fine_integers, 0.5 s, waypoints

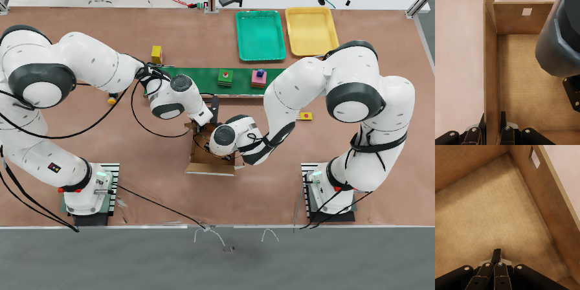R 109 -25 16, 12 6 -99, -51 -85 -11, 0. L 232 31 71, -1 -19 -98, -100 8 0, 20. Camera -224 -12 1124, 33 -2 -95, -1 -100 1
10906,-2544,1630,-29377,8142,-1516,0,23152,3134,7065,20392,-21997,1960,2001

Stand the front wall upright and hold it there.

10432,-2754,835,-29558,8087,-1357,0,23153,4464,7895,20539,-22148,2126,1983
